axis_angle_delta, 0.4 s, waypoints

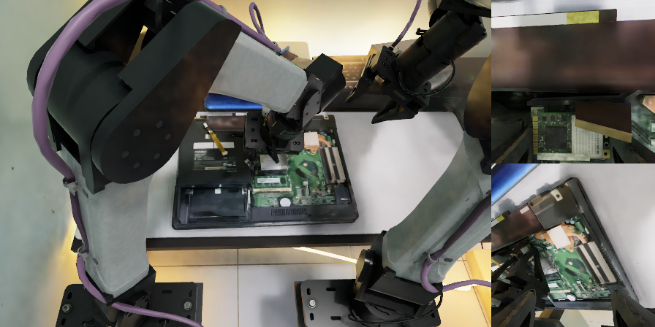R 301 -207 140, 5 41 -91, -46 -80 -39, 53. L 302 -39 39, 40 13 -91, 1 -99 -13, 50. Camera -82 16 563, 54 -2 -84, -2 -100 1

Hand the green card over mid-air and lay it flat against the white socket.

right position: 0.0 0.1 0.0; rotation: -0.11 -0.50 0.86 0.2; gripper: 5.4
left position: 0.3 0.0 0.1; rotation: -0.50 -0.68 -0.53 0.6; gripper: 4.5
